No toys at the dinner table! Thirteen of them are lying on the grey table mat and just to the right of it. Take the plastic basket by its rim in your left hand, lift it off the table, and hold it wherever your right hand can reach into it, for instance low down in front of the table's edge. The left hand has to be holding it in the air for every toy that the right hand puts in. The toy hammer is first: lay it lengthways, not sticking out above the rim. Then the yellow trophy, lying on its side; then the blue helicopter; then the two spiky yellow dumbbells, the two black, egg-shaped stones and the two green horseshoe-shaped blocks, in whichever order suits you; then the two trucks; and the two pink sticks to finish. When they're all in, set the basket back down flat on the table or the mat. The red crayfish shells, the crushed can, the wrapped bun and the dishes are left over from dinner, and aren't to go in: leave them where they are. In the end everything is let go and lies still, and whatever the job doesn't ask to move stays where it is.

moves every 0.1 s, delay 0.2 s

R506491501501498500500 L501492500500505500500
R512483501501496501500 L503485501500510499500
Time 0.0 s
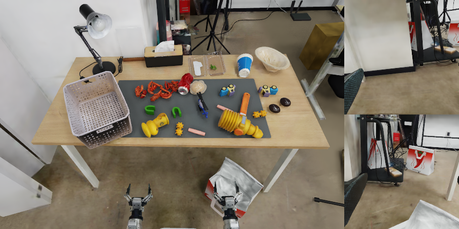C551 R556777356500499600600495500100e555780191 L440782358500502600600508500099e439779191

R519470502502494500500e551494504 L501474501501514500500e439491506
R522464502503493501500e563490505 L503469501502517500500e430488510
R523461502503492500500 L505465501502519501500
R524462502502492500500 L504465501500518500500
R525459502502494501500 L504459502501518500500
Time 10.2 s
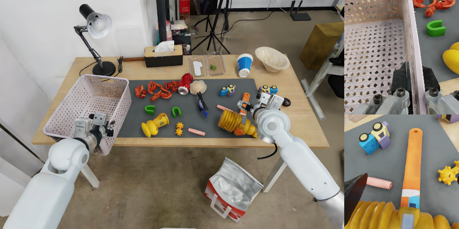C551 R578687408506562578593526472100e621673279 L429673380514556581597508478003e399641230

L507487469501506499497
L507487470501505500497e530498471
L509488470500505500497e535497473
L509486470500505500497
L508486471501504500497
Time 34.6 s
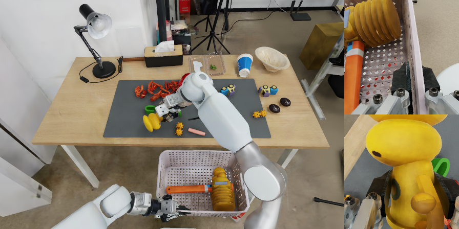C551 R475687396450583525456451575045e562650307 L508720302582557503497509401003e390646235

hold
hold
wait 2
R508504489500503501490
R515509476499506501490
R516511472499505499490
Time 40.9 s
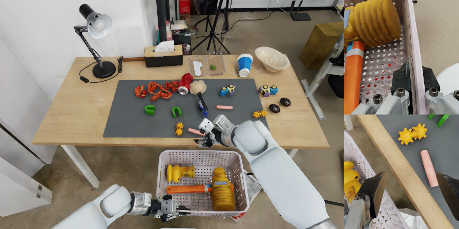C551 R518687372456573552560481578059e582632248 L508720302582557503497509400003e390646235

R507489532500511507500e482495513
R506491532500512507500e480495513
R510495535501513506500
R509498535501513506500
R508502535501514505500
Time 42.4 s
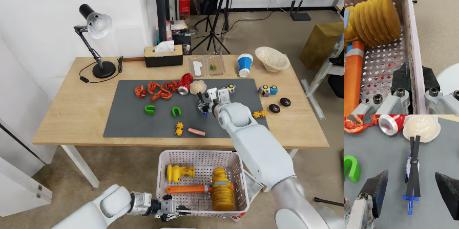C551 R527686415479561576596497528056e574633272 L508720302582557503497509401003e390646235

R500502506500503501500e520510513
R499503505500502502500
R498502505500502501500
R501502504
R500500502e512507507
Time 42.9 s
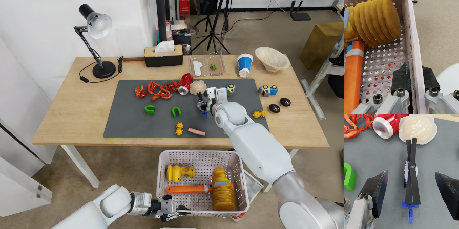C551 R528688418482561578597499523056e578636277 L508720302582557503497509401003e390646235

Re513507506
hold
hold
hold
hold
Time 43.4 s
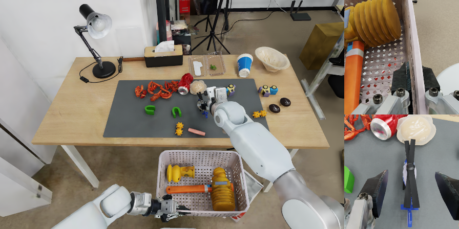C551 R528688419483560578597499522056e580638280 L508720302582557503497509401003e390646235

hold
R498512508499500500500
R497524517497499500500
R497526517496498499500e504514527
R498524517496499499500e506517528
R495525520496498500500
R496527518496498500500
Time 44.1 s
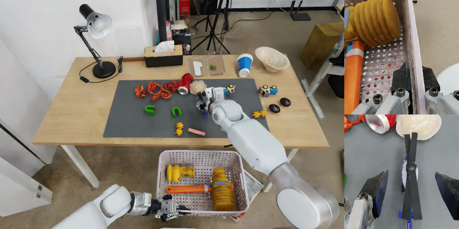C551 R527696424482564575597499524056e580641287 L508720302582557503497509401003e390646235

R497523514497500500500
R497519512497500499500
R498512507498500499460e502510512
R500504503500500500460e507507506
R499500500500500501460
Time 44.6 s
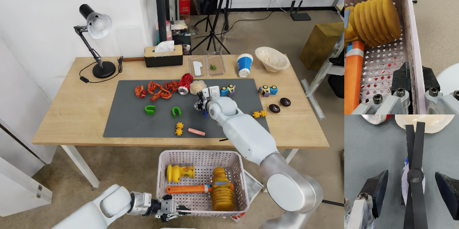C551 R525707431482568571597500525056e578646297 L508720302582557503497509401003e390646235

R499501500500500500473
R499501500500500500476
R499501500500500500476
R499501500500500500476
R500487497
R500473494502500500490
R500457486506500501490
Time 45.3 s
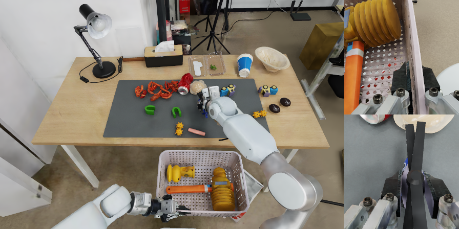C551 R525707432482569570597500525024e580648297 L508720302582557503497509401003e390646235

R501454477508500502490
R501468480506500501490e517494478
R499483487e512499488
R499494494
R500495498
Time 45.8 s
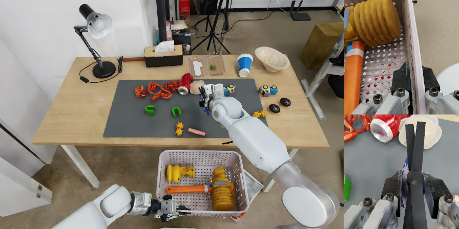C551 R526691424481562576597499525024e584644288 L508720302582557503497509401003e390646235

R501498499
R501498500
R502497500
R502497500
R501498500
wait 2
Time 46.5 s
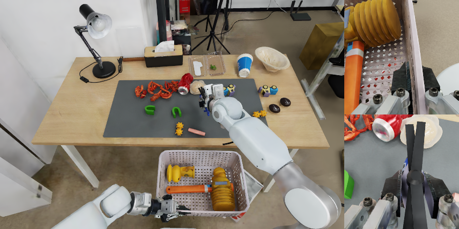C551 R525690423481562576597499525024e586644287 L508720302582557503497509401003e390646235

hold
R498499490501494500490
R496500481501489500490
R494502471501486499490
R490503466501483499490
R490503464501482499490e518500476
R492503465501483499490e512497476
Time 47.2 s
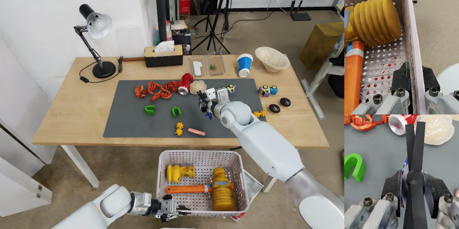C551 R524689417471561574593497538024e592646283 L508720302582557503497509401003e390646235

R494504465501484498490
R494505466500484499490
R492505466500484500490e509501482
R492504466501484500490e504497481
R495506466501485498490
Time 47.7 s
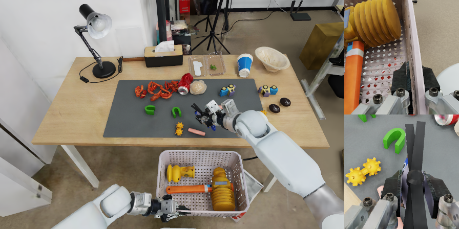C551 R519690397448560561573495568024e603648273 L508720302582557503497509401003e390646235

R494507466501486499490
R492506466501486500490
R491507466500485500490e502499487
R491507466500486500490e499496487
R494510467501487498490
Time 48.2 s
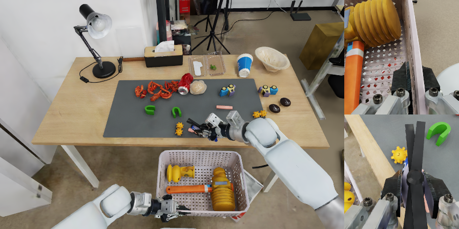C551 R515692379433559545552493585024e608650265 L508720302582557503497509401003e390646235

R493509467501487499490
R492509467500488500490
R491510465500488500490
R491510466500488500490
R491511467500488500490
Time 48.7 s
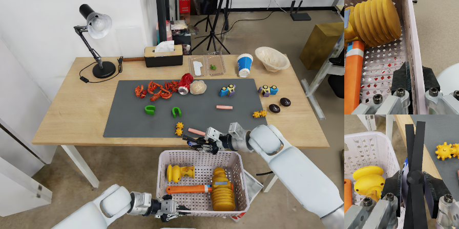C551 R511695364426559530532492594024e610651261 L508720302582557503497509401003e390646235

R490512467501489500490
R490513467501489499490
R490515467500489499490
R490518469500489500490
R490519470500489500490
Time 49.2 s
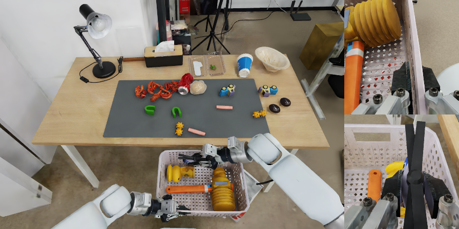C551 R507701347421559515512491599024e614655259 L508720302582557503497509401003e390646235

R490523471500490500490
R489525473501490500490
R489526474500490500490
R489528477500491500490
R490531479500491500490
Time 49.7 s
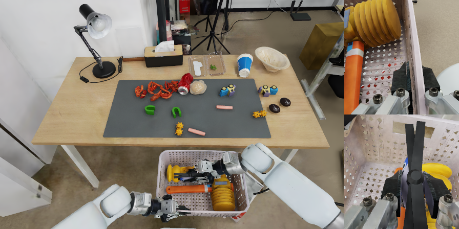C551 R502710333419559501493489599024e617658260 L508720302582557503497509401003e390646235

R490530480500492500490e503508516
R490530484500493500490e502508517
R491528486500493501490
R493526489500495500490
R494521491500496500490
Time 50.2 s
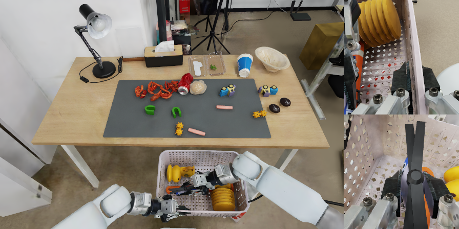C551 R496726323420558489478487597024e618661267 L508720302582557503497509401003e390646235

R496514493
R497512495500498500490
R496512495500498500490
R497512495499498499490
R498510496500498499490
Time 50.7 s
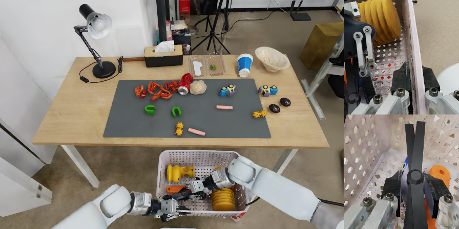C551 R494733320420558486473486595024e617662272 L508720302582557503497509401003e390646235

R498509497
R497509496500498500490
R497509495
R498507497
R500506497500499499515
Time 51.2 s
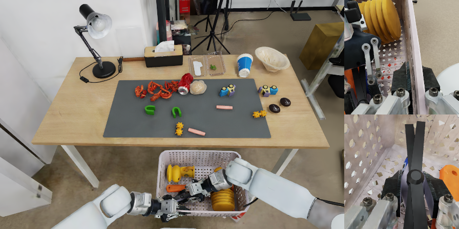C551 R492737319420558484470485594024e616662275 L508720302582557503497509400003e390646235

R500505497499499499515
R500504498499499499513
R500502498
hold
hold
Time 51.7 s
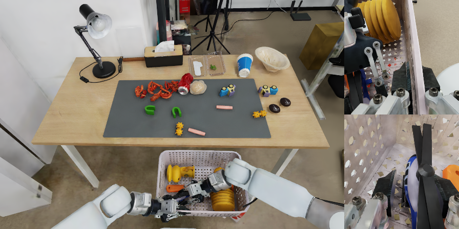C551 R492738318421558483469486594038e616662275 L509720302582557503497509401003e390646235

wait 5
R513492503500501500500
R526483506501502500500
R537472515502506500500
R543468516502508499500
R546465518504510500500
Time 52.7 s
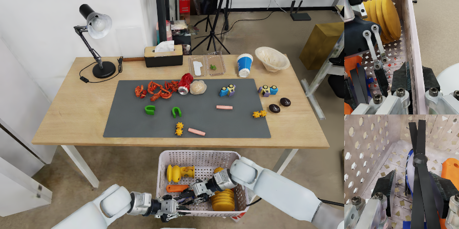C551 R497736318421559483469486594038e618664271 L508720302582557503497509400003e390646235

R546465517504511500500e525535460
R545464518503512500500
R544463520503512500500
R543463524503512500500
R542463526502513501500
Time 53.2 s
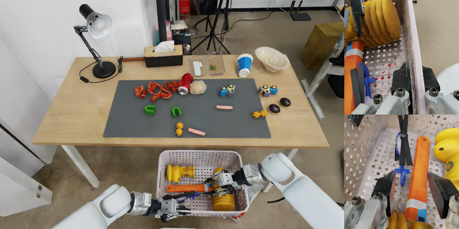C551 R523718326421562500487484598038e630678251 L508720302582557503497509400003e390646235

R541463530502514501500
R539462532502514500500
R537463534501514500500
R535463536501514500500
R533465536501514500500
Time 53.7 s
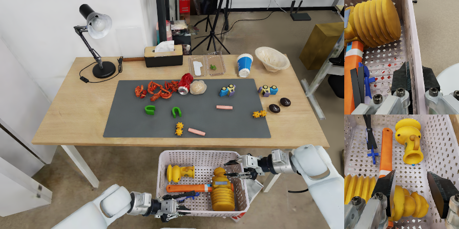C551 R543700340424562519510482598038e631680244 L508720302582557503497509400003e390646235

R531468536501514499500
R527475532501511499500e484471501
R524480528501509499500e483472502
R525485526500509498500
R525487527500509497506
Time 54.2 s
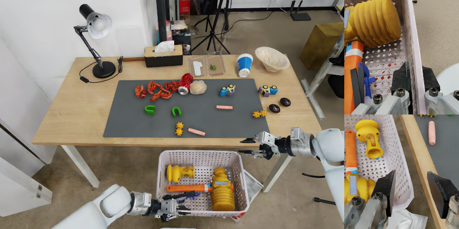C551 R558685356431563536530480593038e625668245 L508720302582557503497509400003e390646235

R526488527500509496506
R525489526500508496500
R526492526500507495507
R527495526500507494506e482480513
R526495526500507494500e481481513
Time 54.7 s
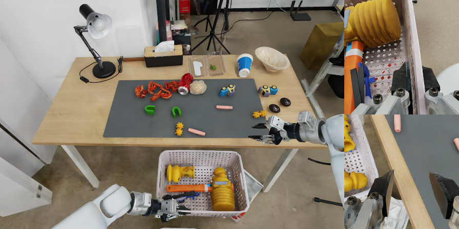C551 R570680369441567545542478588044e618658250 L508720302582557503497509400003e390646235

R528498526500507493508
R529501526499507493507
R528501525499507493505
R528503525499506492510
R529505525499506491509
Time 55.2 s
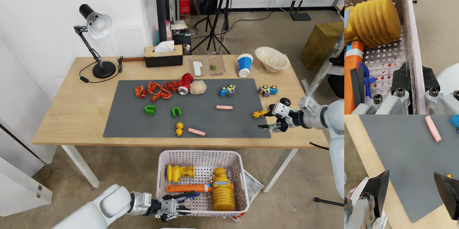C551 R582679381454574549548474584054e610651257 L508720302582557503497509400003e390646235

R529506524499506491506
R528506524499506492509
R529507525499506491508
R528507524499505491506
R527506523499505492510
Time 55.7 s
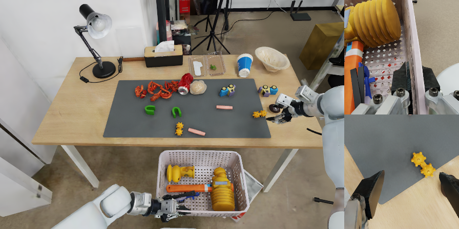C551 R596682394472581552552468579067e602647270 L508720302582557503497509400003e390646235

R526506520498506492509
R522505517499505493506e485500521
R517502514500504495500
R514501509500503497500
R511501508499502497505
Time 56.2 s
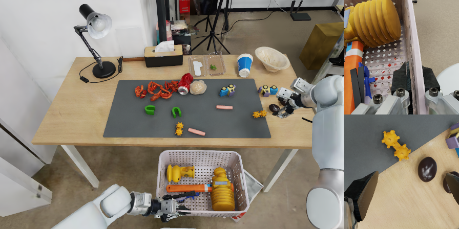C551 R607685404488585551554462575078e596647282 L508720302582557503497509400003e390646235

R510501507499502497505
R509501507500502497500
R509501505500502498500
R508501505500502498500
R508501505
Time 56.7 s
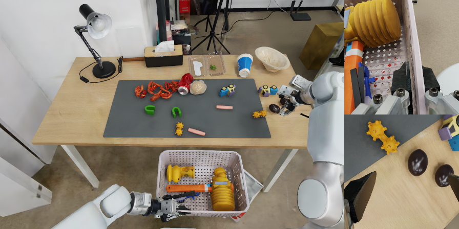C551 R612686408494586550555461574083e593648287 L508720302582557503497509400003e390646235

R508500505500501498500
R506500504
R503499502
R502499500
R502499500
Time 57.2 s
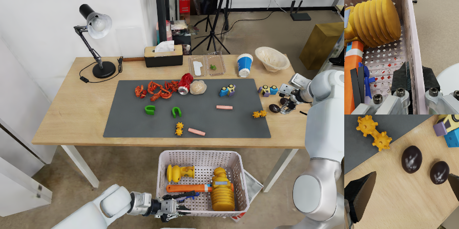C551 R614687410496587550555460573083e592650290 L508720302582557503497509400003e390646235

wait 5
R502513507500501505500
R504526515501501511500
R505530515501501512500
R505527515501501511491
R502526518502501512491
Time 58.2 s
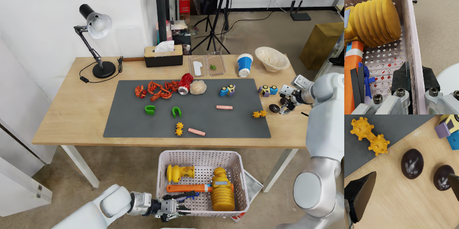C551 R616693414489586550559465573083e595654294 L508720302582557503497509400003e390646235

R504531517501501512494
R503527514500501507500
R500523511499500504500
R498511507499500502460
R499503503500500500460
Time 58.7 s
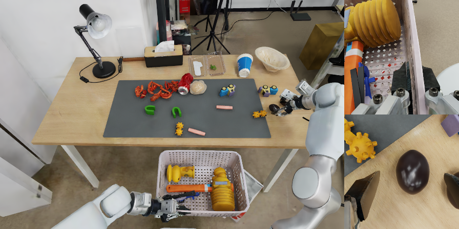C551 R617708421476582551565475572075e600665301 L508720302582557503497509400003e390646235

R498497502501500500460
R498498500500500501460
R499499500500500501460
R499499501501500500460
R499499501500500500460
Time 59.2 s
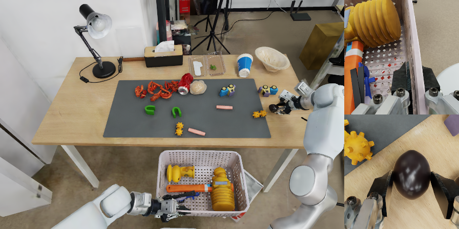C551 R617710422475582551565476572044e600667303 L508720302582557503497509400003e390646235

R497485497501500500490
R496471497
R488459491505500498490
R483457487507500497490
R483470485505499499490
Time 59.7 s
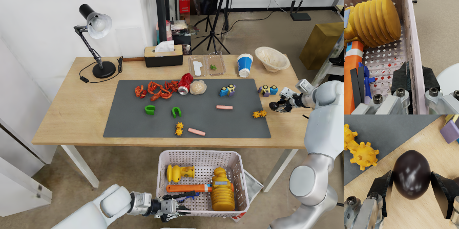C551 R615702421475581553565474571044e599665302 L508720302582557503497509400003e390646235

R490487490
R497499494
R500499498
hold
hold
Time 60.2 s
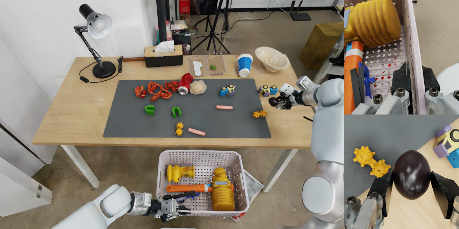C551 R610691417476578558564468570044e600656291 L508720302582557503497509400003e390646235

R491502488501500499490
R481504477
R476503474500498501490
R475506475500498502490
R476506474
R474505473501499501490
